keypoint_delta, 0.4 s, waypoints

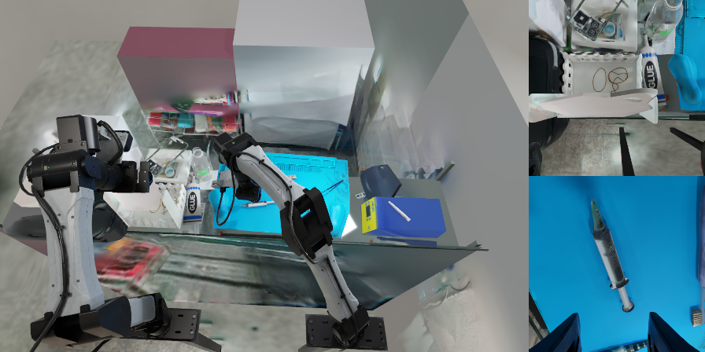R -33 849 462, 17 98 7, 13 -9 99, 44. L -322 629 385, 1 88 48, 100 0 -2, 98. Camera 938, -1 85 53, 100 1 0

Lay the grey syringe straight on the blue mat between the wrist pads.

R485531508513495495485505487
